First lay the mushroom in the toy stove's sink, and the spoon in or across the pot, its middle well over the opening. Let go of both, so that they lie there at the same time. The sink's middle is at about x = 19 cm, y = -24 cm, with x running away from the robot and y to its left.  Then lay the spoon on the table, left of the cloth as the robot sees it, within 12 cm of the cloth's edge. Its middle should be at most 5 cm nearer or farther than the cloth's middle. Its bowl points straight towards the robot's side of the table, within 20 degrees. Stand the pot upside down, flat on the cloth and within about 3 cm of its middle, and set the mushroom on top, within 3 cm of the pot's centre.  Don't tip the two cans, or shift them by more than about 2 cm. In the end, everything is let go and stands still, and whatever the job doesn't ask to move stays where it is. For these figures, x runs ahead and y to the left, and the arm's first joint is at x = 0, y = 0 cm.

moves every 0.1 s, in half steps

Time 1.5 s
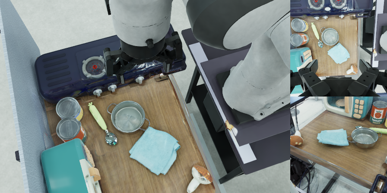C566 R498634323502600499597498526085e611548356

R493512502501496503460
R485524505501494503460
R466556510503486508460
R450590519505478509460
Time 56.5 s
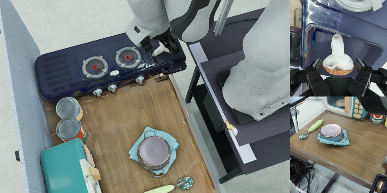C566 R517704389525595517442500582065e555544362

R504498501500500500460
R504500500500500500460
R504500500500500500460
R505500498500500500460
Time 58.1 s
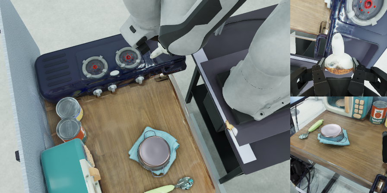C566 R515687374525595518443499582051e573541338

R494478325
R493488321
R490494318
R488496317
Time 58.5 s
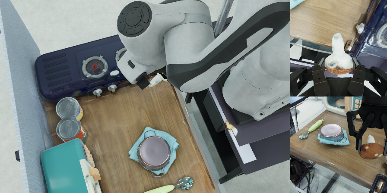C566 R514686350523595520441497581051e581541332

R484496313
R481494308495502496490e456496513
R480500305494504493490e429496517
R483506304491504490490
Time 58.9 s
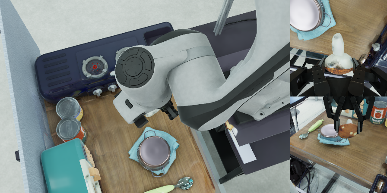C566 R511684326520595523440493580051e581541332

R489520326489504489490
R492528346490506487490
R497538383490506487490
R498544413492504488490
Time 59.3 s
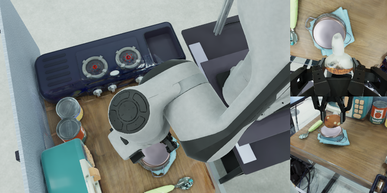C566 R510686308521596521441495581051e571541332

R498548439494502489490
R498550452493502491490
R498546461492502493490
R497540464492502493490
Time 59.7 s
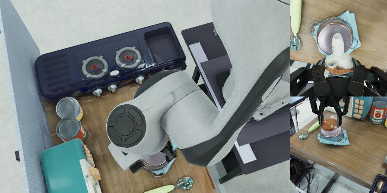C566 R510692305523595521441496581051e561542334

R495532470493502495490
R493526474493502495490
R492518476493502495490
R492514476493502495490
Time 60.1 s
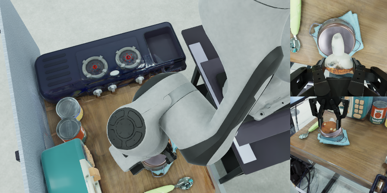C566 R511694304523595520442497581051e557543335

R492512476495502496490
R492510476495500496490
R492510476495500496490
R495510479495500496490
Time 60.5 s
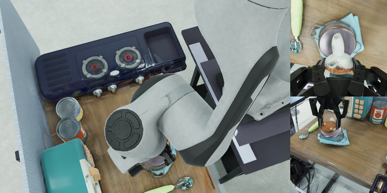C566 R510695303524595519442498581051e555544335

R498508484
R499506491
hold
hold
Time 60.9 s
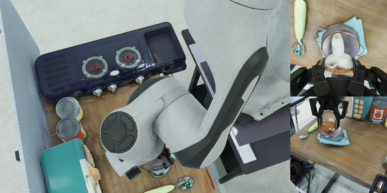C566 R510696301526595518442501581051e552544336

hold
R501496503
R501496503
R501496503
R501496503
R501496503
R500496504
R500496504
R500496504
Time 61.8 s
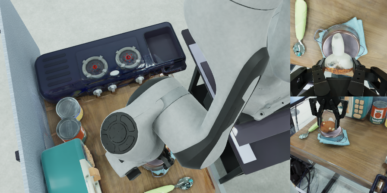C566 R509696301525595518442500581051e552544336

R500498504
R503498503
R505500504
R505500504
